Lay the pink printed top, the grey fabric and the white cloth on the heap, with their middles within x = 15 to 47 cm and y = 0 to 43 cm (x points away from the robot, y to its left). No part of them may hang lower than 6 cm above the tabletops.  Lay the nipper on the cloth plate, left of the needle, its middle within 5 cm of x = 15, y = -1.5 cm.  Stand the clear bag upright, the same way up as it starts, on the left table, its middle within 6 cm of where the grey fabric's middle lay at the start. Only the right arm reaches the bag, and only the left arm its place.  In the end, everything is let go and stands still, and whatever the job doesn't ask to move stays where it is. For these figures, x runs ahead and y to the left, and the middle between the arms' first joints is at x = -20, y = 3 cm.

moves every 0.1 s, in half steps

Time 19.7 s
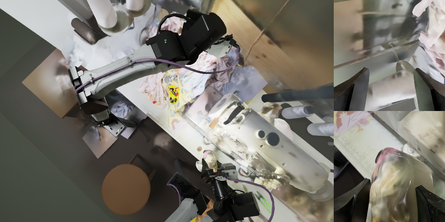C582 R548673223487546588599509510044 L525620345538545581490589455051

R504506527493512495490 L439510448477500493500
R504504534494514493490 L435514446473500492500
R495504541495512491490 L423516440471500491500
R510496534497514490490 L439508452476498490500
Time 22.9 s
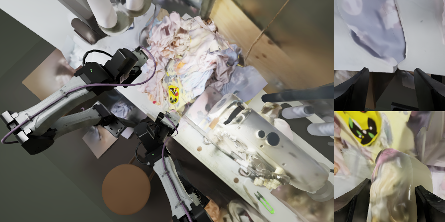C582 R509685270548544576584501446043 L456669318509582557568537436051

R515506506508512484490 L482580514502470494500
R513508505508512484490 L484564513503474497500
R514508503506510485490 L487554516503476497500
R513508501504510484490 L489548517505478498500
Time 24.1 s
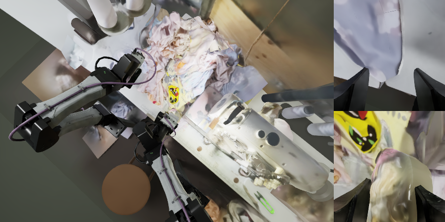C582 R509685271552539576582502443043 L453687321499582557580534451051

R510506495497504490490 L485528500500490504500
R511506494497504490490 L486522499500490504500
R511506494495504490490 L487516499500492504500
R511506494495502491490 L486514497500492504500
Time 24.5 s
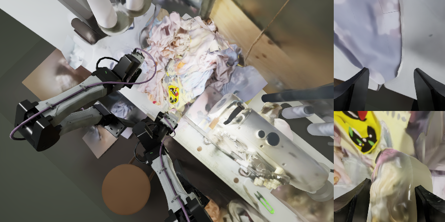C582 R509685271553538576582502442043 L453688321498583556581534452051

R509506495497502492490 L486514497500494504500
R509506495497502492490 L486514497500494504500
R509504495497502492490 L488512497500494504500
R509506495496502494490 L492508499
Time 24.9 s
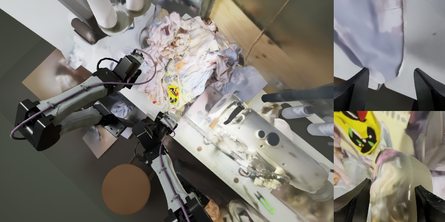C582 R509685271553538576581502442043 L451689321496583556582535454051

R509506495496502494490 L496504500
R509506495496502494490
R509504495496502494490
R509506495496500494490
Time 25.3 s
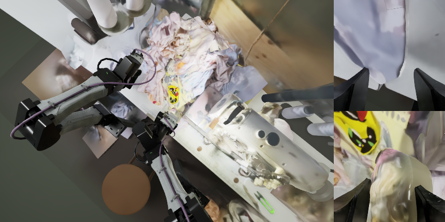C582 R509685271553538576581502442043 L451690321495582557582536455051

R509506495496500494490
R509506495494500493490 L500506500
R507506494494500493490 L500512500
R507504494496500494490 L500516500
R507504494496500494490 L500518500
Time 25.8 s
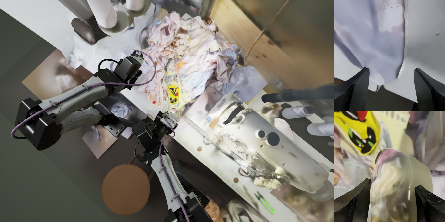C582 R510685271553538576581502442043 L450692320495582556582536455051

R507506494496500494490 L501516503
R507506494496500494490 L503516503
R507504494496500494490 L503516503
R507506494496500494490 L503518503
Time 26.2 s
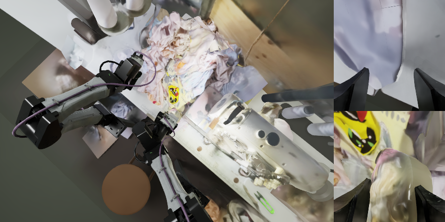C582 R510685271553537576581502442043 L450695320494583556582536455051

R507506494496500494490 L503516503
R507506494496500494490 L503516503
R507506494495500496490 L503516503
R507506494493500495490 L503518503
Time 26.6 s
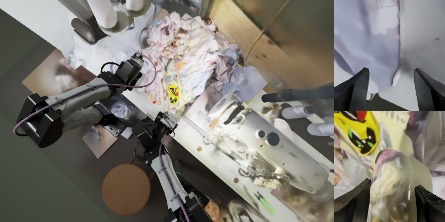C582 R510685271554537576581502442043 L450697321494582557582536456051

R505506493493500495490 L503518503
R504506495495500496490 L500522500
R505506493495500496490 L499524497
R505506493495500496490 L500500500500500500500
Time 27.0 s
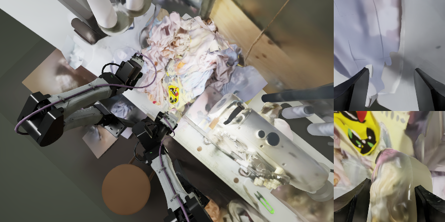C582 R510685271554537576581502442043 L451698322494580559583537458051

R505506493493498495490 L500500500500500500500
R505506493495500496490
R505506493495500496490
R503506493495498496490 L500514496498500499495
R505506493495500496490 L500526496498500499495
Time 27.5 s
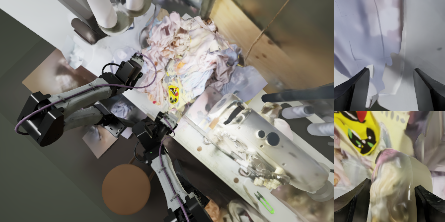C582 R510685271554537576581502441043 L451698322494580560583538458050

R505506493495500496490 L501526496498502499460
R505506493495500496490 L501524492494502500460
R505504493495500496490 L505528483488504497468
R505506493495500496490 L505534472482508497489
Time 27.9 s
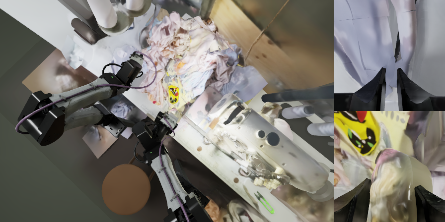C582 R510685271554537576581502441043 L450697326491575565583542464012

R507506494495500496490 L505532472482508497489
R506504496495500496490 L505534472482508497489
R505504493495500496490 L505510472482508497490
R504506495495498496490 L505486472482508497490
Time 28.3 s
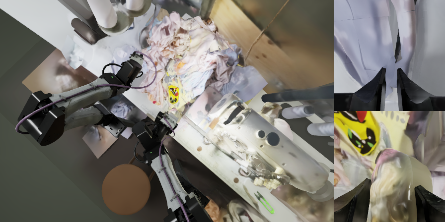C582 R510685271554537576581502441043 L450697326491575566583542464012

R504506495495498496490 L504452469483512493490
R504504495495500496490 L505418472488514487490
R502506494495498496490 L505394481494516483490
R502506494495498496490 L504384484498520484490
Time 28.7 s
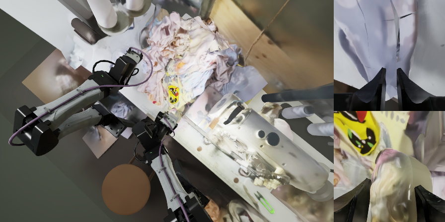C582 R510685271554537576581502441043 L450688324498577564585535461012

R504504495495500496490 L502388479496524488490
R504504495495500496490 L501392477494526487490
R504506495495500496490 L501392475496526488490
R504504495495498496490 L502390477497526486490
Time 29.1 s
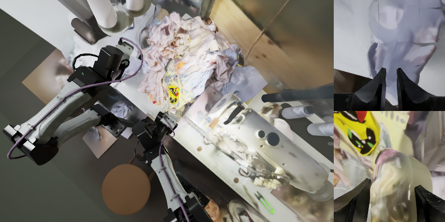C582 R510685272554537576581502441043 L449671323507575565586529457012

R504504495495498496490 L504422478497524490490
R504506495495498496490 L506456479496520494490
R502506494495498496490 L508482480494518498490
R502504494495498496490 L510486485496514499490
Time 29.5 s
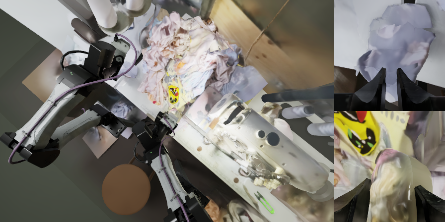C582 R510685272554537576581502441043 L448663322512576564584526453012

R502506494495498496490 L510482491500512496490
R504506495495498496490 L511480494501510496490
R504506495495498496490 L510478497502508494490
R502504494495498496490 L509480499504506495490
